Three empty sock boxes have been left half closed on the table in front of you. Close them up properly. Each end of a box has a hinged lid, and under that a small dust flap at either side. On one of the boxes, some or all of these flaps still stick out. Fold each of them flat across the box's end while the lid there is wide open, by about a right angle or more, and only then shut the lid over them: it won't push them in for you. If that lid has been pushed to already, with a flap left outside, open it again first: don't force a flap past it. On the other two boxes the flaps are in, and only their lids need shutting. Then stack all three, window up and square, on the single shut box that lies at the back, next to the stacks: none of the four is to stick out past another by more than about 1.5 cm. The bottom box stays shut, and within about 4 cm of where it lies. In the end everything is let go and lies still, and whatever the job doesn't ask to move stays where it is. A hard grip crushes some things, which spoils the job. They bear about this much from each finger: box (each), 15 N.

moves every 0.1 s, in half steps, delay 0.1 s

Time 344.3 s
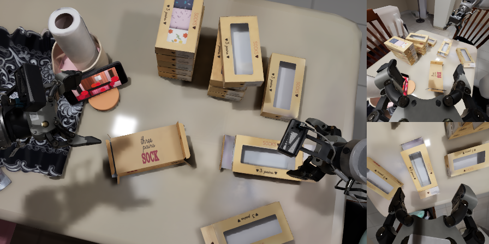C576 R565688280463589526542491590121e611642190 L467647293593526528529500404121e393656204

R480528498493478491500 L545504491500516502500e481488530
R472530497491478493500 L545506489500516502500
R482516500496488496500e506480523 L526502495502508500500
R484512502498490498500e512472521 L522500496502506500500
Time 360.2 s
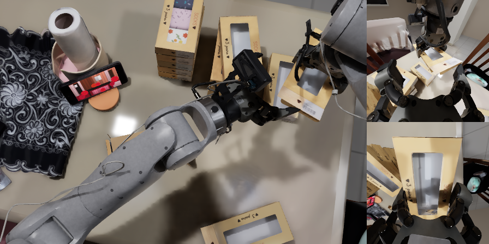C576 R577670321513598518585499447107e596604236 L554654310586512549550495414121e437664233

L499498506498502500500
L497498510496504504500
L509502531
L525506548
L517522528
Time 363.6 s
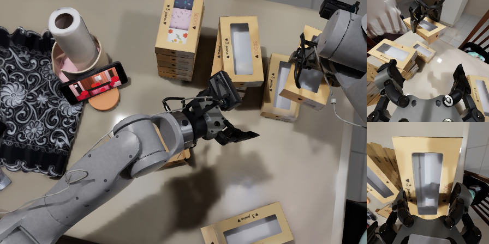C576 R578680328511595528594499466107e595608236 L535673299583541538542499409121e420664229

R496536500504488498500 L453520493496504519500e480496498
R492546505504488498500 L442530484491506527500
R492540501502492498500 L455524489494506521500
R492544503500492498500 L455518493496506521500
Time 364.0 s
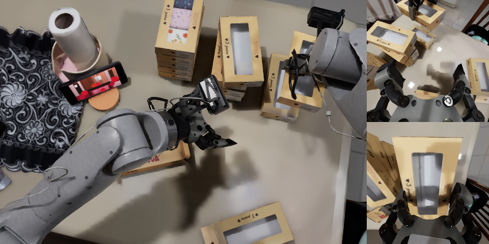C576 R576688328510594531596499473107e595613235 L526677298578554533539501408121e415663230

R491554507502492498500 L442530484491508527500
R492546503 L455520491494504521500
R488550501500496500500 L455520491496504521500
R487560507 L442528484493508527500
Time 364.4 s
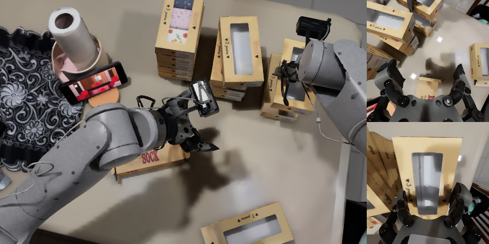C576 R574698330509594533597498477107e592618236 L514683294567570525534502406121e411660233

R488552501 L455522491494506521500
R494534499498498500500 L455520493494506521500
R498522502 L442530484491508527500
R500516502 L455522491494506521500
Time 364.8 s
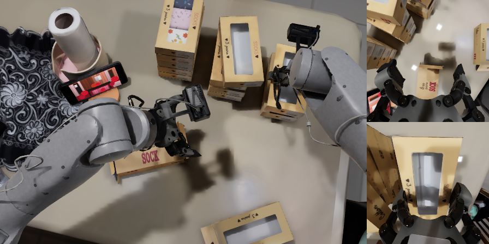C576 R573704330509594533598499478107e590621237 L505688291557580519529501404121e407658236

R500514500e496516496 L459520490496506519500
R500512500e496516496 L452524487494506523500e469468527
R498512498 L453524489494506523500e465462534
R500506500 L470514497497504514500
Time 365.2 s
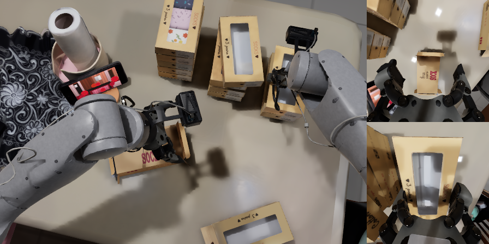C576 R572707329509594532598498478107e589623237 L497692289546588513525502403121e403654239

R502504502 L476512496497502510500
R502504502 L473514493495502513500e480472520
R500506502 L473514495497502512500e475466527
R500504502 L478510498499502510500
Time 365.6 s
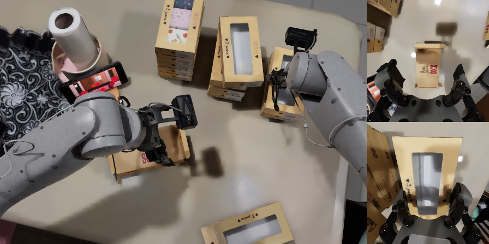C576 R572708329509594532598498478107e588624237 L492695288539591510523501403121e400649243

R500504502 L481508496497502506500
L483508496497502506500e486474518
L484508498499502506500e482468522
R502502502 L484506500501502508500
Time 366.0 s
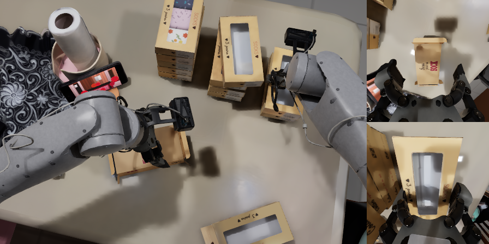C576 R572708330509594532598498478107e588624237 L490696287536593508522500402121e398645246

R502502502 L486506497499500506500
L488506497
L490504499e491480513
L494502501e491480513
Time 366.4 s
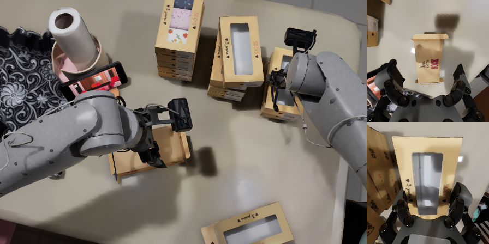C576 R573708330509594533598498478107e588624237 L489697286534594507522500402121e396643247

L494500503
hold
hold
hold
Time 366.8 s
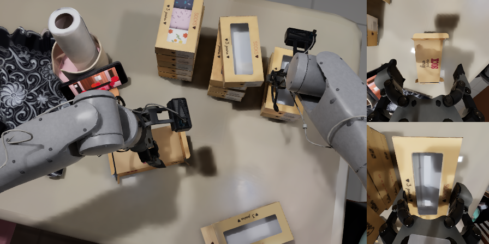C576 R573708330509594533598498478107e588624237 L488697287534594508522500402121e395641249

hold
hold
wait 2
R500502500500500500514
R500502500500500500514
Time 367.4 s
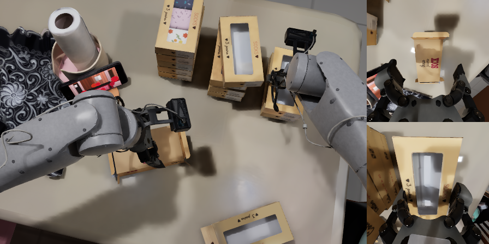C576 R573708330509594533598498478110e588624237 L488697287534594508522500402121e395641248

R500500500500500500510
hold
hold
hold
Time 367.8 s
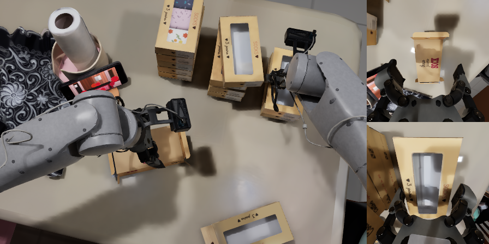C576 R573708330509594533598498478120e589623237 L488697287534594508522500402121e395641248

hold
R502466498
R504432496
R513408491
R520404482
R528404475
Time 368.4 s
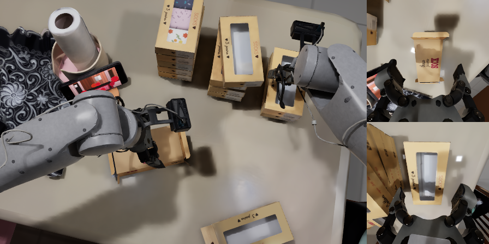C576 R574691326508594532598499478120e596616234 L488697287534594508522500402121e395641248

R529404473
R520442484
R510478495e509500491
Re502510496
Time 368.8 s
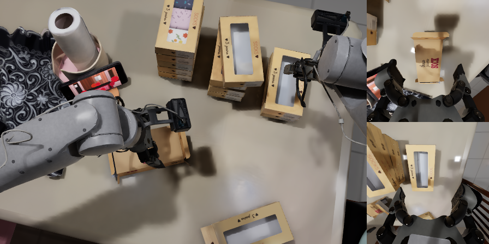C576 R578681324509594533598498478120e601611230 L488697287534594508522500402121e395641248

R496504498
R500502498
hold
hold
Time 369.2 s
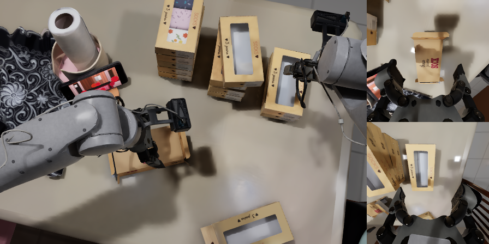C576 R578681324509594533598498478120e602612230 L488697287534594508522500402121e395641248

hold
L498526498500502502500
L494552497
L491566491
L493560491
L495540492
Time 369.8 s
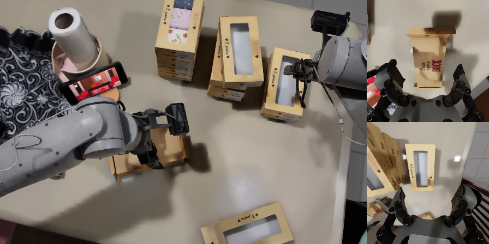C576 R578681323509594533598498478120e602612230 L486708287533594508521501402121e395643246

L497532494
L500530498
L500530496e502502502
L502518496
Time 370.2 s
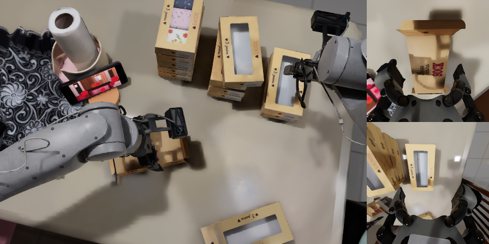C576 R578681324509594533598498478120e602612230 L486713286533594507521500402121e395644245

L500514500
L500514504
L500516500
L502514498
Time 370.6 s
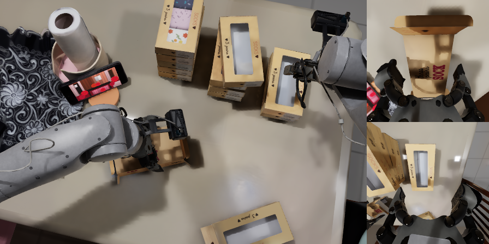C576 R578681324509594533598498478120e602612230 L486716287533594508521501402121e396644246

L502516496
L502516496
L502512496
L502506498500500500495
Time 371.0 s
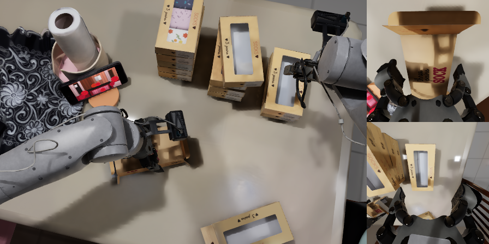C576 R578681324509594533598498478120e602612230 L486718286533594508521501402121e396644245

L502502498500500500495
L502502496498500500492
L502502498498500500492
L502502498500500500492
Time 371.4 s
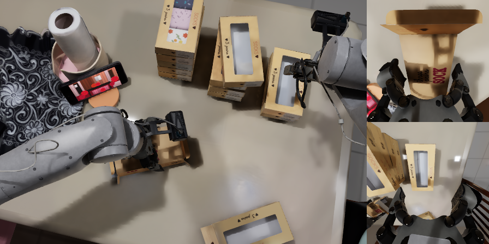C576 R578681324509594533598498478120e602612230 L486718286533594508521501402110e396645245

L500500498500500500492
L500500498500500500492
L500500500500500500492
L500500500500500500495
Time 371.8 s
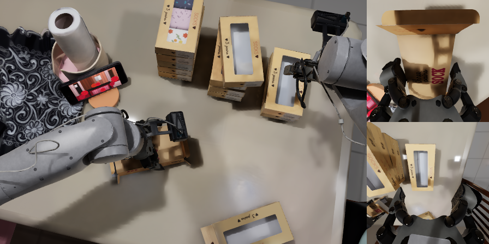C576 R578681324509594533598498478120e602612230 L486718286533594508521501402107e396645245

L500500500500500500495
L500500500500500500506
hold
hold
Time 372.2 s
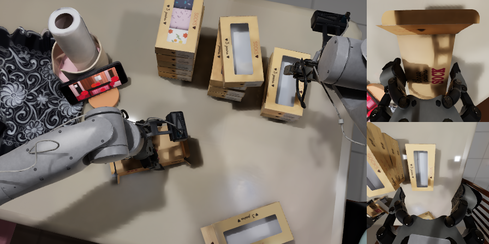C576 R578681324509594533598498478120e603612229 L486718286533594508521501402107e396645245

hold
R485492487511492505500 L502470498
R471482475521484512500 L504440498
R479486474515486513500 L506448503
R481486470515486513500 L506448503502502496500
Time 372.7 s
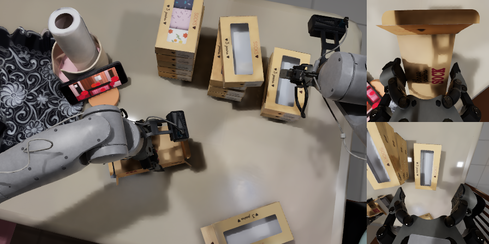C576 R574678320501591542599506486120e608614222 L487711285533594507521500402107e395643246

R470480467524482516500 L506438495501502494500
R466478459526478517500 L512430499502504484500
R469478457524478518500 L514436495502504476500
R467478457524480518500 L511444493501504472500
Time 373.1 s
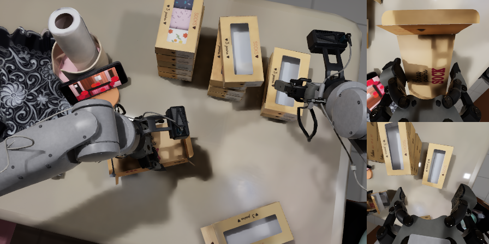C576 R566673314483580557598518504120e616616209 L490698284543590506519498402107e391640245

R468478459524480518500 L513450489501508470500
R467478457524480518500 L513452489501508470500
R470478459526480517500 L513452487499506470500
R467480457524480518500 L513452487499506470500
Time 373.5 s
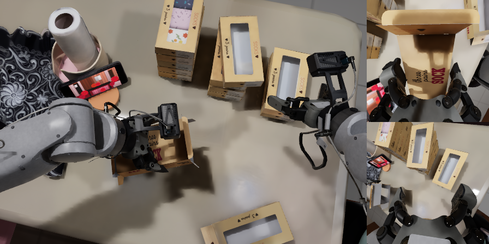C576 R559667306464565567593528524120e620617196 L493687281563578503512494401107e384636241

R469480457524480518500 L513452489501506468500
R468478459524480518500 L513452487501506468500
R470480459524480516500 L511454487499506470500
R468482459524480518500e502506462 L513452487499508470500e490504477
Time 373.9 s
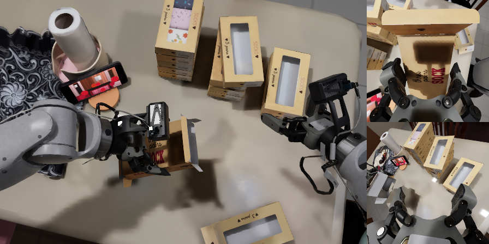C576 R551661298446545571584533544120e622616186 L497677278580560500506492400107e380634236

R468484459524480518500e501508468 L513452489499508470500e494508477
R468484459524480518500 L515454488499506468500
R466482459524478518500 L515454488499506468500
R466482459524478516500 L515454488499506468500
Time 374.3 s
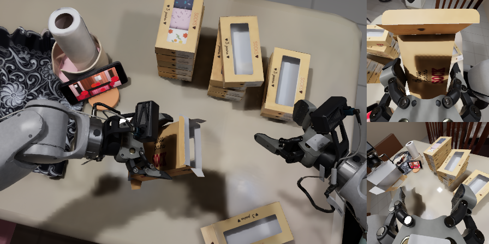C576 R543655288428521566569532565120e623617181 L500665275592538494497492400107e379635232

R470482461524480516500 L515452488501506468500
R470482461524480518500 L515452486499506468500
R468482463522480518500 L515452488499506468500
R466482463522480518500 L517452488499506468500
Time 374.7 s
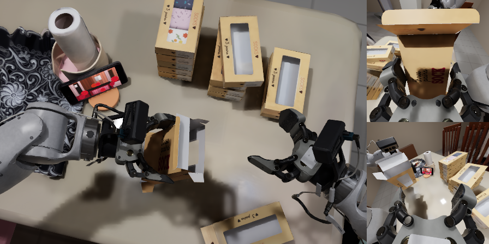C576 R536649280417499556554525580120e622620181 L504654272598515489490493401107e380639230

R464480463524478518500 L517452488499508468500
R464482461524478518500 L517450486499508468500
R466480463524480518500 L515450488499506468500e517516504
R480492480513488511500 L509472493500504482500e503498512
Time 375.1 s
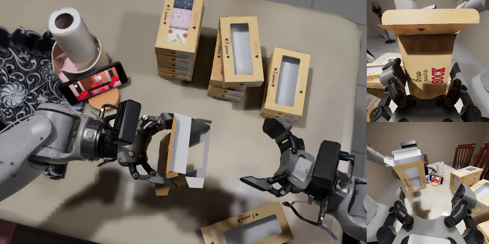C576 R530645273411482543540516590120e621623184 L506645270599494485484495401107e383643229

R482492484511490509500 L509478493501504486500
R480486478515486511500 L510470495500504480500
R478486478515486511500 L509468493500504480500
R487494489509494507500 L506482497501502488500e499492514
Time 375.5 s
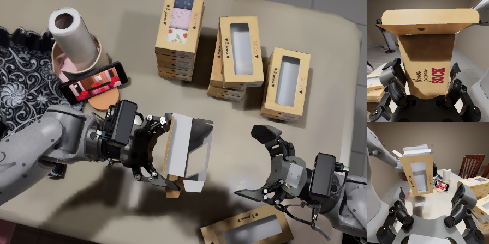C576 R526643269410472533531509595120e619627186 L508640268597483482481498402107e385644231

R489494491507494505500 L504484496499502490500e496484521
R491494489507494505500 L504488496501504492500
R491492491507494505500 L506486495501502492500
R491496491507494505500 L506486497499502492500
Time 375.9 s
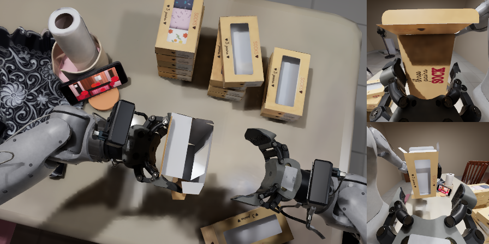C576 R524641266410467527527505596120e618629188 L509637268595476480480499402107e386644233

R493496493507494505500 L504486498499502492500e498488518
R493496493504494504500 L504488498501502492500e496484521
R493494495504496504500 L502492496501502494500
R493494495504496504500 L502492498
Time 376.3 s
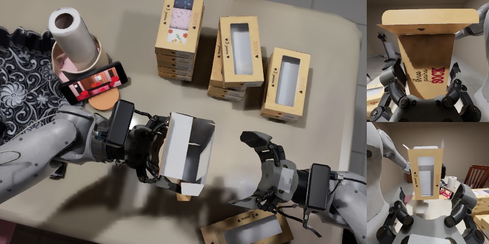C576 R522640264410464522523502597120e618631190 L510634267593471479478500402107e386643235

R496498496 L502494500
L502496500
hold
hold
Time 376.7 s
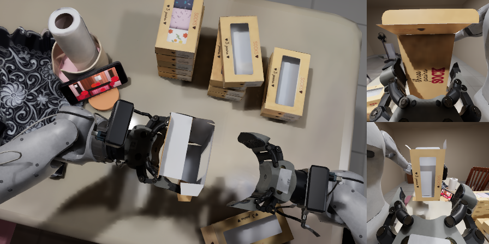C576 R522640264410463521522501597120e617632191 L510634267593470479478500402107e387643235

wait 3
R481504506500498502500
R461506510500496502500
R449508509500494500500
R455506509500494500500
R471502507
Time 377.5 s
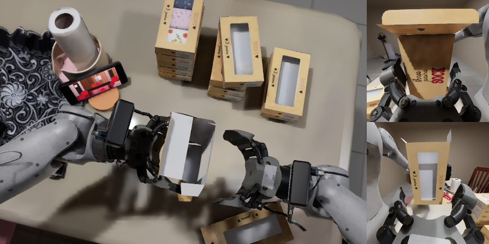C576 R513641266409462517518501598120e614636196 L510634267593470479478500402107e387643235

R475500509
R477500506
R476498504
R486498503
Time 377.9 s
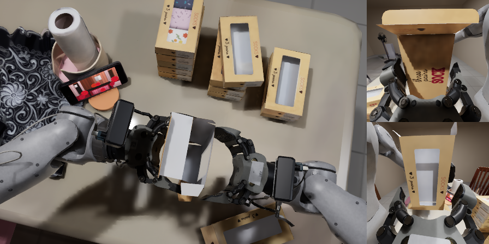C576 R509642267409462517518501598120e612638198 L510634267593470479478500402107e387643235

R488498503
R488498503
R488498503
R488498503
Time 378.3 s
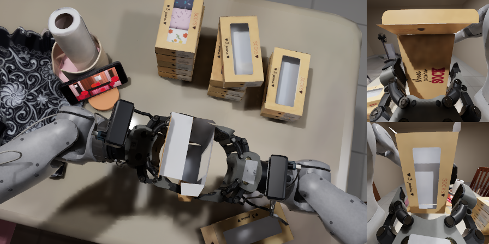C576 R507641267409462517518501598120e611638199 L510634267593470479478500402107e387643235

R486498503
R488498501
R492498501500500502495
R496500500500500502495
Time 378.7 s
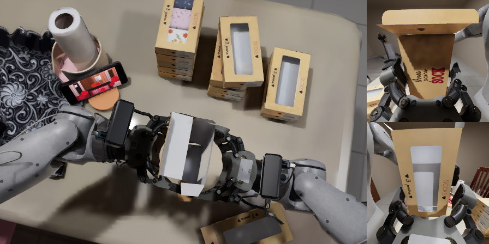C576 R505641268409461517518501598117e610639200 L510634267593470479478500402107e387643235

R498500500500500500492
R500502502500500498492
R500502502500500500492
R500500500498500500492
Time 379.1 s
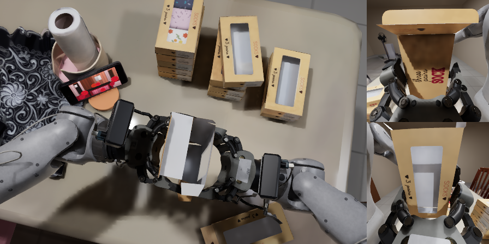C576 R504641268409462517518501598110e610639201 L510634267593470479478500402107e387643235

R502500500498500500492
R500500500500500500492
R500500500500500500495
R500500500500500500506
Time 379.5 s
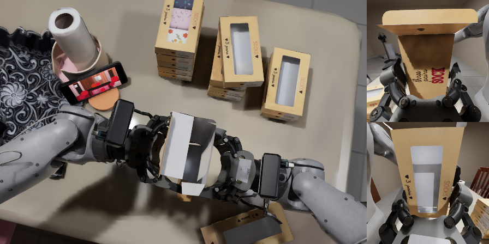C576 R504641268409462517518501598108e610639201 L510634267593470479478500402107e387643235

hold
hold
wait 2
L500500500500500498514
L500500500500500498514
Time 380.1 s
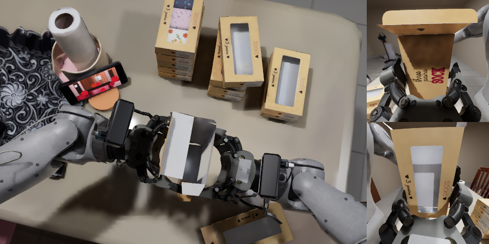C576 R504641268409462517518501598108e610639201 L510634267593470479478500402110e387643235

L500500500500500500510
hold
hold
hold
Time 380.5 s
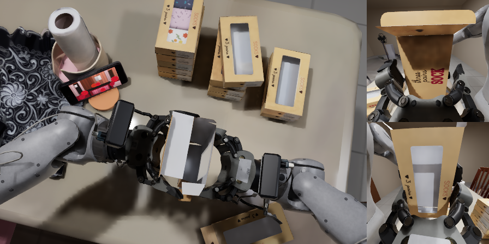C576 R504641268409462517518501598108e610639201 L509633267593470479478500402120e386642235

hold
L477500506
L457498508
L455500511
L474500505
L480500504e483470512
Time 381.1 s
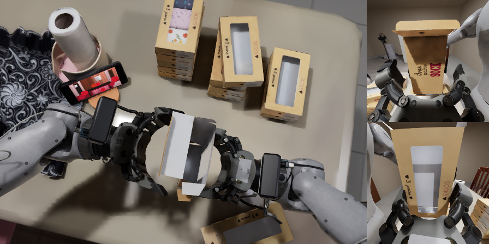C576 R504641268409462517518501598108e610639201 L502633268593470479478500402120e382638234

L478498504e481464514
L478500504
L482500504
L486500503
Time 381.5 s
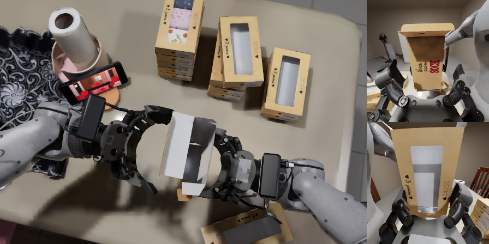C576 R504641268409462517518501598108e610639201 L499633269593470479478500402120e379634235

L486500503
L486498501e489474511
L486500501e489472513
L490500503
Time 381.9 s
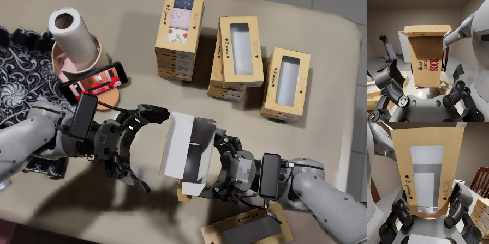C576 R504641268409462517518501598108e610639201 L496633269593470479478500402120e378631235

L494498503
hold
hold
hold
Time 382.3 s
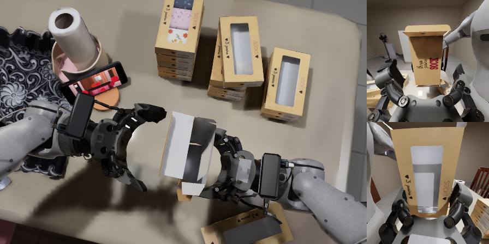C576 R504641268409462517518501598108e611638201 L495633270593470479478500402120e377630236

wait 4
R515510505503494486500
R529520507503490472500
R542524516507490465500
R542524514507488465500
R540524516507488465500 Le499488512
